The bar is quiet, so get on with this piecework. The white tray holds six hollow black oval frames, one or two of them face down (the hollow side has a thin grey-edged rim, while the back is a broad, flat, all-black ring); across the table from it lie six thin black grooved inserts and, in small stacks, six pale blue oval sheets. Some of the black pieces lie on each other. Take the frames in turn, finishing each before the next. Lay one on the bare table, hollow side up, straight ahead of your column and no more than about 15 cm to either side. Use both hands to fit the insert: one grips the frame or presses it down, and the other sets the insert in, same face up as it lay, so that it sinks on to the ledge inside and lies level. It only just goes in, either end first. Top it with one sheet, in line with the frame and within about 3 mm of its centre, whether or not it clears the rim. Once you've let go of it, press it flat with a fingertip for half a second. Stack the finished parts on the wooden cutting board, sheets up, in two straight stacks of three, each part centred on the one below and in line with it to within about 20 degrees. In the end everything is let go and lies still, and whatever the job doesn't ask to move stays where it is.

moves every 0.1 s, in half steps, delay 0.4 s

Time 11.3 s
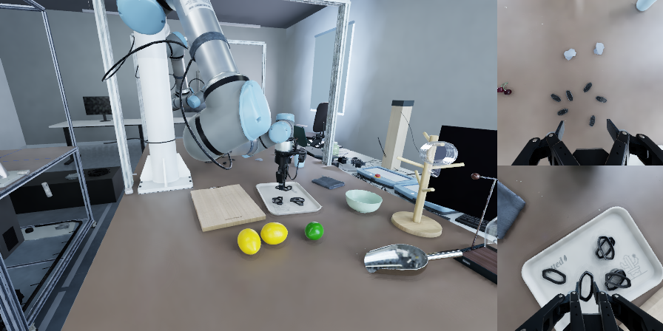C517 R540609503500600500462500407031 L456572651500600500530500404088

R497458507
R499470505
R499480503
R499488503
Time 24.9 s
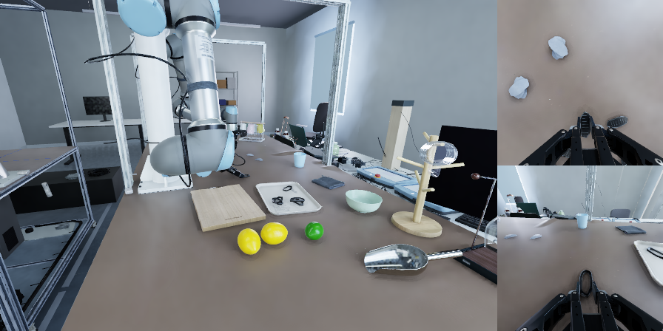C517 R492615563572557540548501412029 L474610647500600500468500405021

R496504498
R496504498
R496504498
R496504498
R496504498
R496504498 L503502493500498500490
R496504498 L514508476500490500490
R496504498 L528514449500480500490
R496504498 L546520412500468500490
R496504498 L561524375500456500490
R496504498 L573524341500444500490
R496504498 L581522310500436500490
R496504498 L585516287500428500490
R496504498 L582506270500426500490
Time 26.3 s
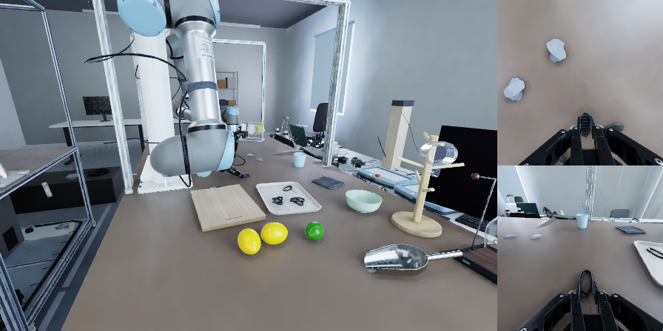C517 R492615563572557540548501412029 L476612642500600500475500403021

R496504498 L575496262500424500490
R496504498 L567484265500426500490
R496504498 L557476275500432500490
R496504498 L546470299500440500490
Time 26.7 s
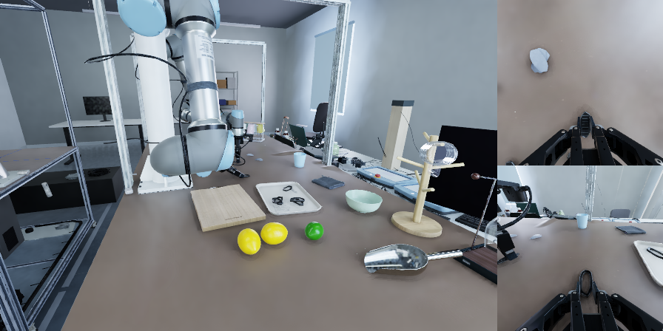C517 R492615563572557540548501412029 L486615621500600500501500400021

R496504498 L535470331500450500490
R496504498 L523476375500462500490
R496504498 L514482417500476500490
R496504498 L508490451500486500490
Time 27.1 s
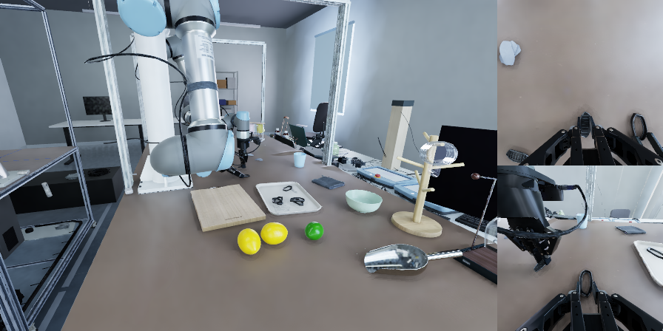C517 R492615563572557540548501412029 L494614593500600500531500405021

R496504498 L504494475500492500490
R496504498 L502496487
R496504498 L500498493
R496504498 L500498496
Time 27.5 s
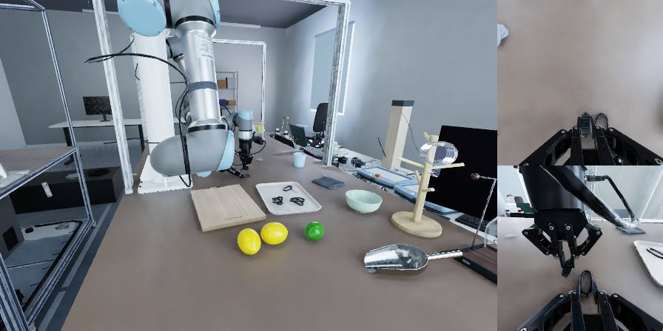C517 R492615563572557540548501412029 L498611577500600500547500412021

R496504498
R497504499
R496504498
R496504498
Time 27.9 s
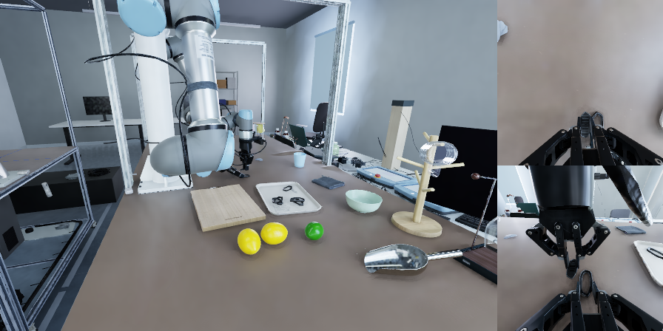C517 R492615563572557540548501412029 L498610574500600500549500413021

R496504498
R496504498
R496504498
R496504498
R496504498 L501504490
R496504498 L499508479
R496504498 L499510468
R496504498 L499512463
R496504498 L498512462
R496504498 L499512463
R496504498 L497512464
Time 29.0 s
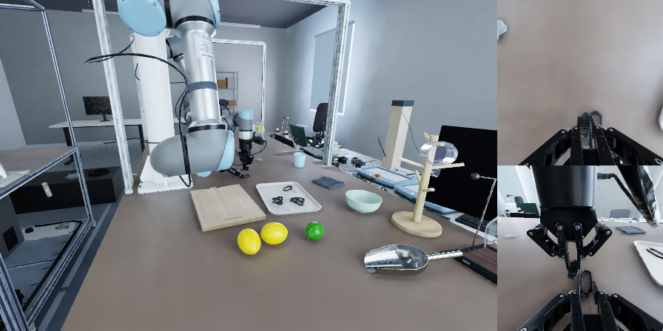C517 R492615563572557540548501412029 L498611573500600500549500413021

R497504499 L495510473
R497504499 L494512478
R497504499 L494516482
R497504499 L496512489
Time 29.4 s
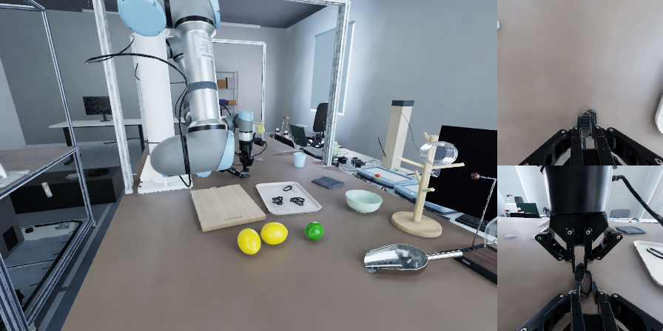C517 R492615563572557540548501412029 L498612569501600500549500413021

R496504498 L499512494
R496504498 L501512495
R496504498 L501510497
R496504498 L501510497
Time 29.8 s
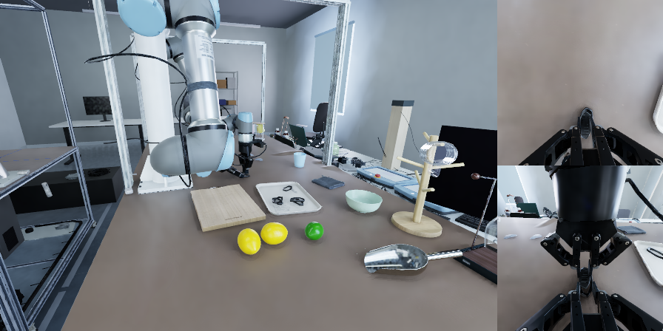C517 R492615563572557540548501412029 L498613566500600500549500413021

R496504498 L501506497
R496504498 L501504497
R496504498
R496504498
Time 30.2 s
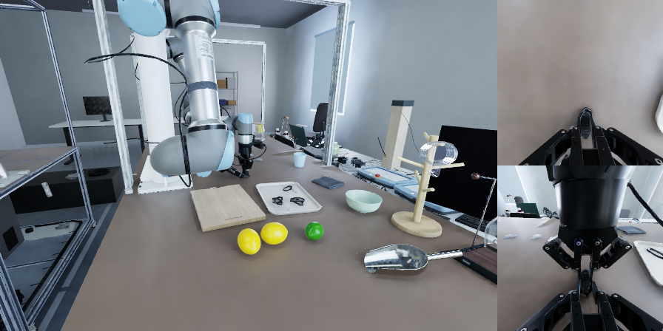C517 R492615563572557540548501412029 L498615566500600500549500413021

R497504499 L501500497500500500514
R497504499 L500500500500500500508
R496504498 L500500500500500500508
R496504498 L500500500500500500508
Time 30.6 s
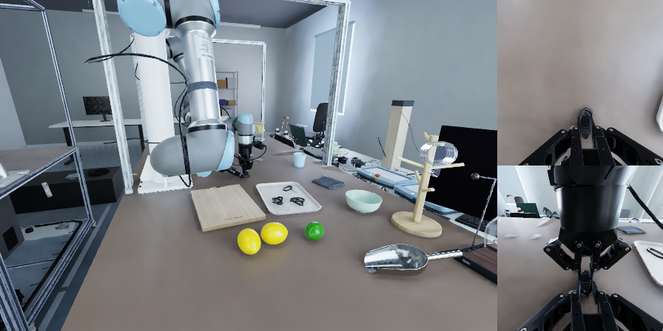C517 R492615563572557540548501412029 L498615566500600500549500413021

R496504498 L500496500
R496504498 L500492500
R496504498 L500490500500500500470
R496504498 L500490500500500500470
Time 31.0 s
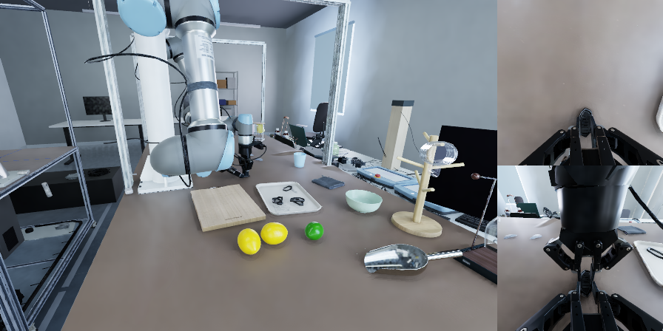C517 R492615563572557540548501412029 L498615566500600500549500413030

R496504498 L501492502500500500470
R496504498 L501494502
R497504499 L503498501500502500484
R497504499 L503502501
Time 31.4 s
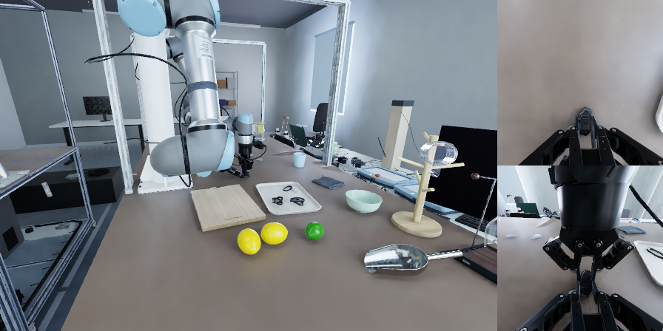C517 R492615563572557540548501412029 L498615565500600500549500413029

R496504498 L503506498
R496504498 L503506498
R496504498 L504508495500502500500
R496504498 L504508495
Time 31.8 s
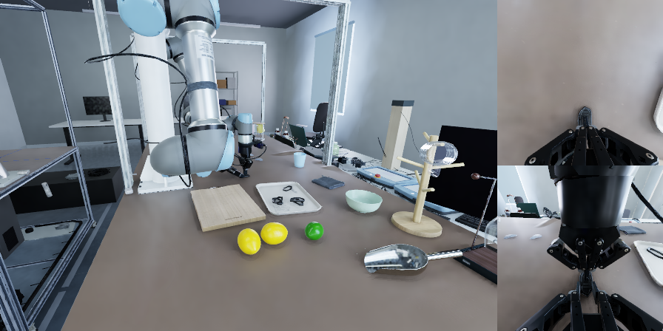C517 R492615563572557540548501412029 L497614565500600500549500413000

R496504498 L502508499
R496504498 L500508500
R496504498 L498508501
R496504498 L498506501
